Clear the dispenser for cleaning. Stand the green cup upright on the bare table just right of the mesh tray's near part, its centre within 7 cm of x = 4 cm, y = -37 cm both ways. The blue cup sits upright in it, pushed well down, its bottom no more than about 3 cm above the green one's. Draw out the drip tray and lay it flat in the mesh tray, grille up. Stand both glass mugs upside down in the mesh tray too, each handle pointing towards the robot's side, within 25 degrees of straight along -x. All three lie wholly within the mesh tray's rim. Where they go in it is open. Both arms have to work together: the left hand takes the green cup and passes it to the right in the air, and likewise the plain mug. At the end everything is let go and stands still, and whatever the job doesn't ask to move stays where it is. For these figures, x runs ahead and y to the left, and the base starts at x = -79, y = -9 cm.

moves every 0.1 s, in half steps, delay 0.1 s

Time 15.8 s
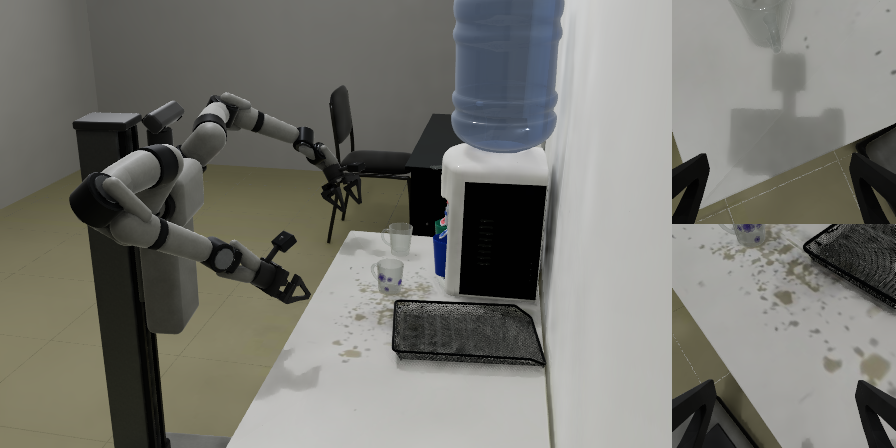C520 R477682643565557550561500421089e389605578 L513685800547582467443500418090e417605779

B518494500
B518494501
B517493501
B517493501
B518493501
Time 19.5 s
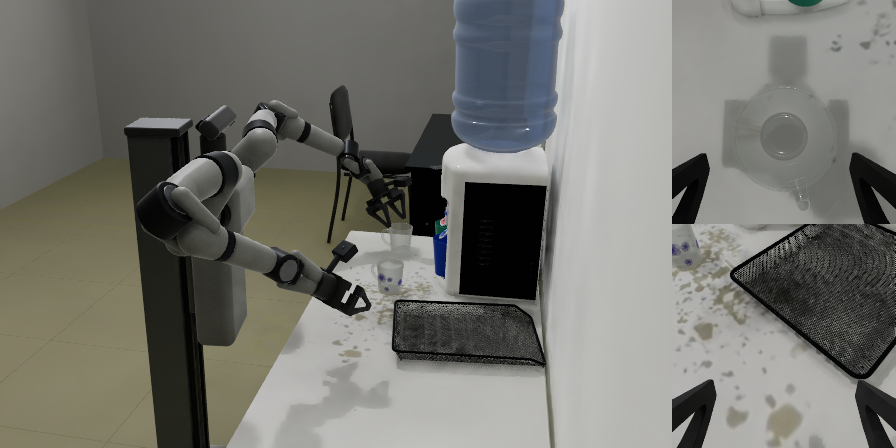C520 R511682628565557551562500422089e422605563 L547694782548582468445500416090e452608765

L513522494
Re501486510 L512518503
Re501486510 L511510507504496498494
R506490499 L504504502502498500494
R504490500 L500500502502498500488
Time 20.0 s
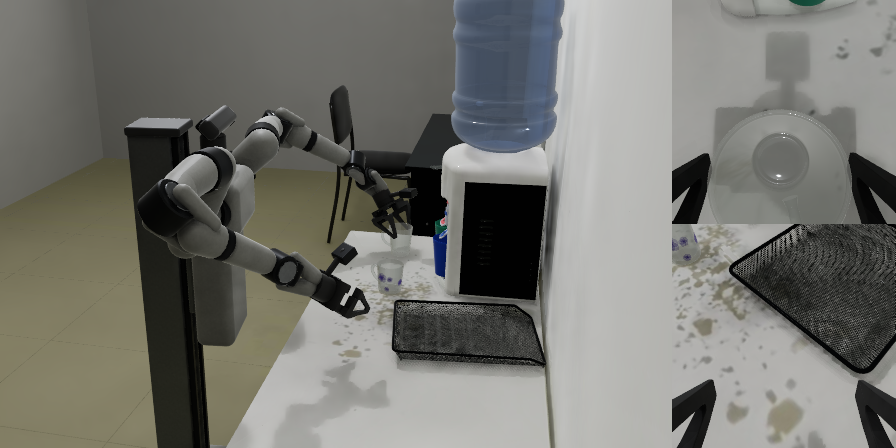C520 R511682628565557551562499422089e423604564 L551699780548582469446500416085e456613765

R494506499 L500498500502500500488
R496506496 L502498502502500500488
R502496500 L500498502500500500488
R502496500 L500500502500500500494
L500498500500500500494
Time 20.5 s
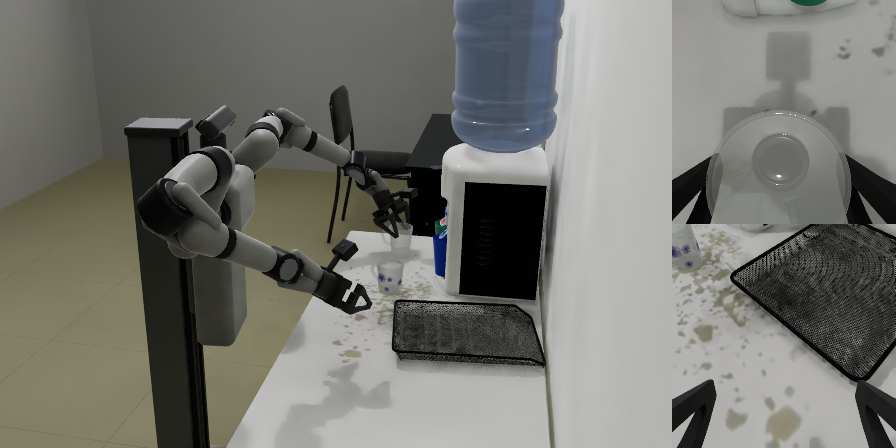C520 R511681629565556551562499422089e423604564 L551699780548582469446500416072e456612765

R502498500510498501500 L496470498492500501494
R504496504518498502500 L494442501486498504504
R504498504521498504500 L490424501480498504500
R503500506523498503500 L500402504482498498500
R506498503522498501500 L502400502482496498500
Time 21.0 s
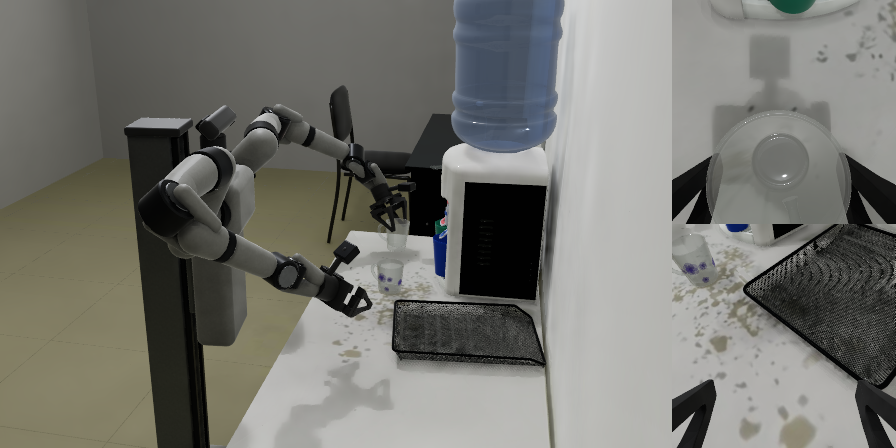C520 R511681630563550559564510424089e423605564 L548692778545580461446489416072e454610765

R502500502514498502500 L500432504488496499500
R502500504516498502500 L496442484484498500500
R505496507524498501500 L491440461474498503500
R505500505524498501500 L491434461474498503500
R505500507522498501500 L494450448476498501500
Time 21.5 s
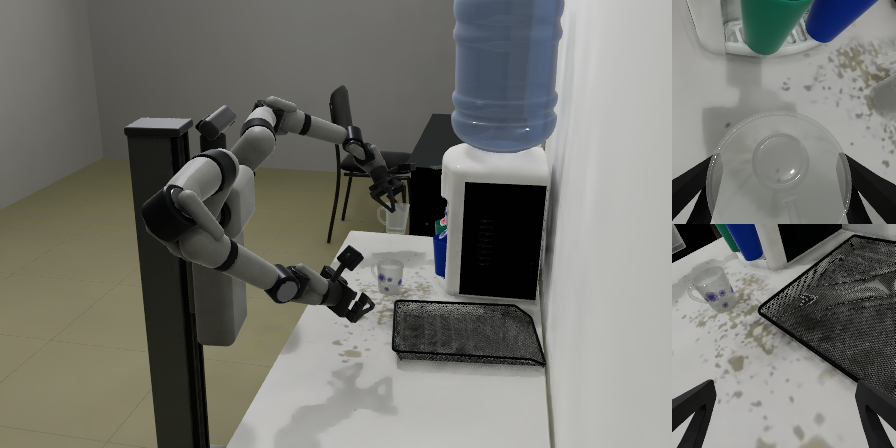C520 R513681631562539568565524428089e425607563 L547678774544574449449474418072e451605764

R505498507522496501500 L492468434474498501500
R505498507525496503500 L491476425474500503500
R502500504514498502500 L493484459484500502500
R503500506514498502500 L495484460486498502500
R505494507520498502500 L495482444482496500500
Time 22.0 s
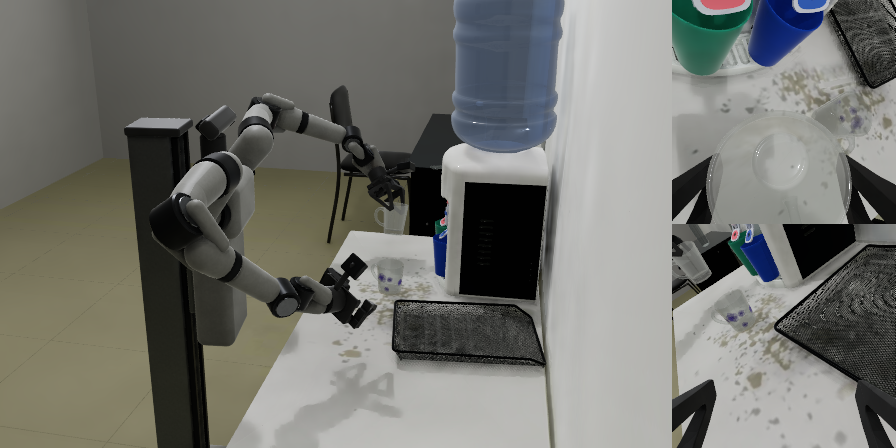C520 R514680632560527576566538435089e428611562 L544675759541565436450457425072e448603764

R505498505522498501500 L493484426476498501500
R501500506514498500500 L496486452484498502500
R503500506516498502500 L495488456486498502500
R505494507522496501500 L497484442480496500500
R505498505522496501500 L493484422474498503500
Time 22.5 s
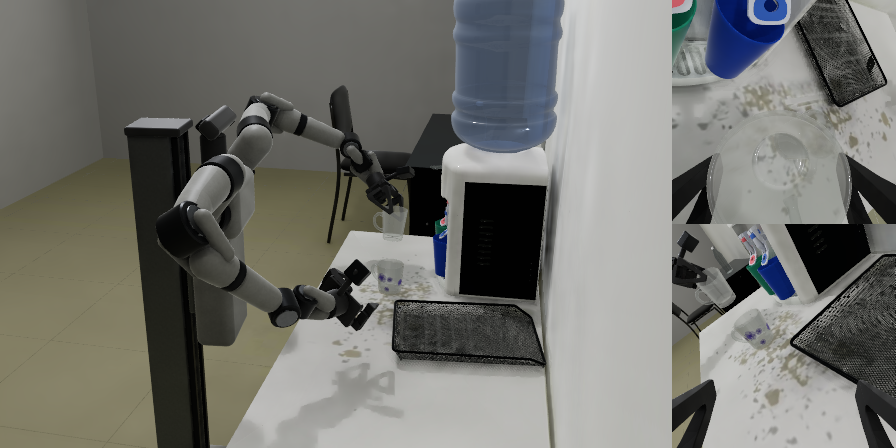C520 R515679634558514580567549443089e431614561 L542674745541556428454444431072e447602764

R500500504514498502500 L496486452484500500500
R503500506516498502500 L498486452486500500500
R507496505520498502500 L499484438480498500500
R505498507522498501500 L495484420474498501500
R501498506516498500500 L496488452484498500500
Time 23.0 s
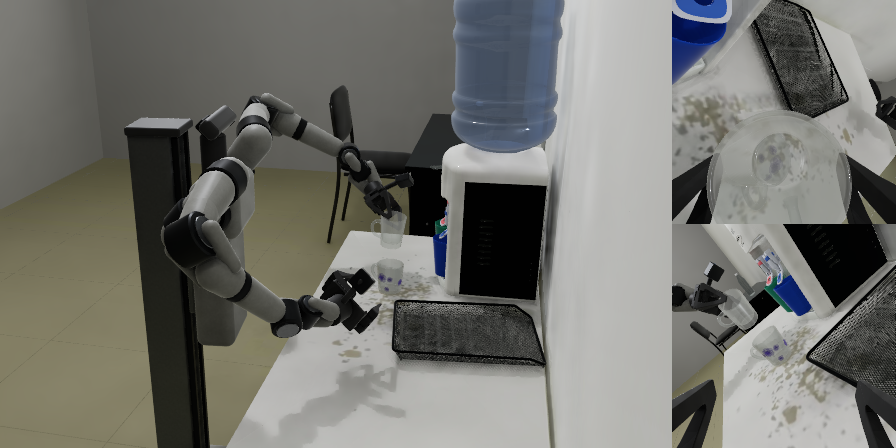C520 R516679635556501583567558454089e434619560 L540674729540544420457432441072e447603764

R503498506516498502500 L498488452484498500500
R505496506520498502500 L499486438480496500500
R505498506522498501500 L493488420474500503500
R503500506516498502500 L496492446482500502500
R502500504516498500500 L498490450484498502500
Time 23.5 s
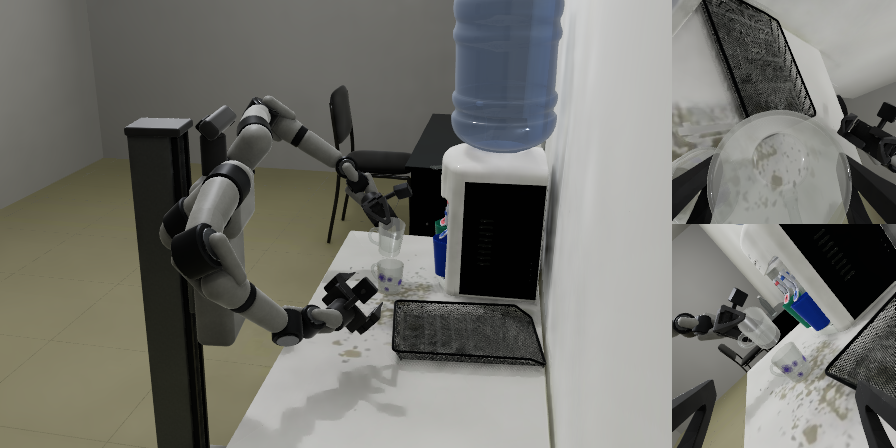C520 R517679636555488583567566465089e437624560 L538674714540532414460422452072e447604764

R505496506520498500500 L497488438480498502500
R505498505523498503500 L491488425474498503500
R503498506516498502500 L496490446482498502500
R502498504516498500500 L494492448482498502500
R503498506520496502500 L497490440478498503500
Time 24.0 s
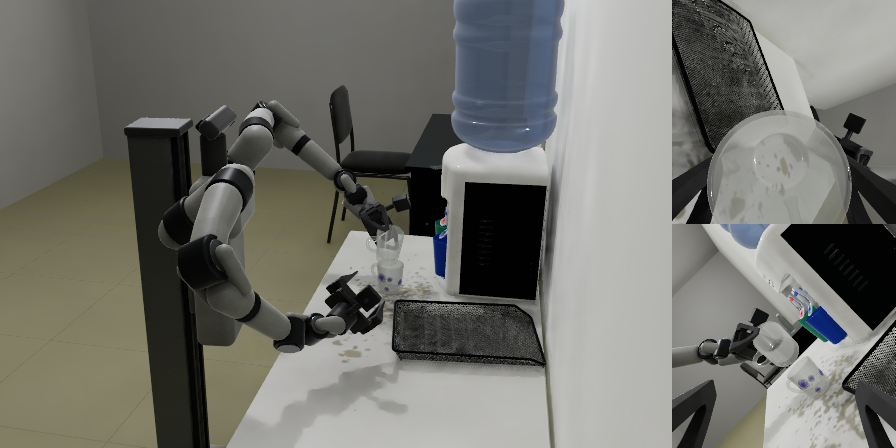C520 R518678637554475581567571477089e439630560 L536674701541520411463415463072e450607764

R505498507523496503500 L493488422474500503500
R503500506514498502500 L493490442482500502500
R501500506510498501500 L496490446482498502500
R500500502510498501500 L495490438478496503500
R502498504512498501500 L491490423474498505500
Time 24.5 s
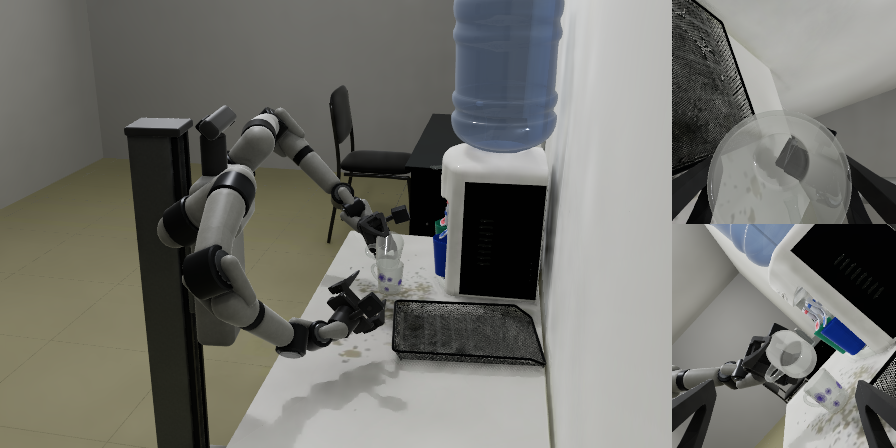C520 R519678638553464577567573488089e441634560 L535674686542507410465409477072e454612764

R500500504508498501500 L491490443482500504500
L494492450484500504500
L498490450482498502500e519540504
L494490444480500502500e520546502
L489496453482500504500
